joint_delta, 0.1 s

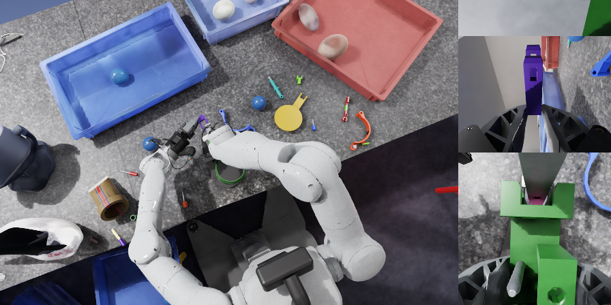R joints 40 -100 -67 -88 -163 29 -23, 451 -12 135, 15 2 -99, 9 -100 0, 44. L joints 30 -61 -6 -47 36 -37 31, 617 18 158, 48 -88 -1, 0 1 -100, 14. Camera 191 77 1257, 22 -10 -97, -41 -91 0

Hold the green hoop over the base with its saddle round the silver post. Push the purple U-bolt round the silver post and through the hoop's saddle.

R496499499507499503499456 L500500500500500500500486
